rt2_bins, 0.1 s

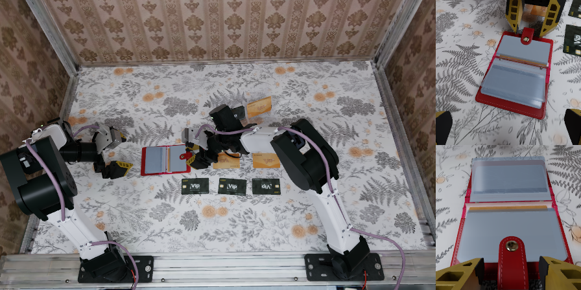R 343 116 19, -5 84 -55, 100 4 -2, 45. L 320 306 84, 28 -78 -56, -94 -34 1, 94. Camera -162 -1 947, 50 3 -86, 0 -100 -3

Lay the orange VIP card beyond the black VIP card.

0 128 128 128 128 128 128 130 128 128 128 128 128 128 0
